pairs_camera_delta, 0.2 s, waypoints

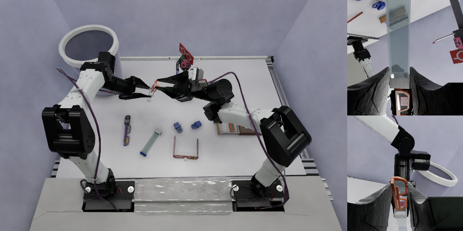R -48 -108 641, -93 -18 -32, 14 -98 13, 24. L -105 -94 776, 74 21 64, 15 -98 15, 30. Camera 851, 0 -49 -87

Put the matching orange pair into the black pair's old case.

R: position x=-1 y=+0 z=+4 rotation rx=+0.1 ry=+0.0 rz=+0.1 grip=-24 | L: position x=+0 y=+0 z=+0 grip=-30
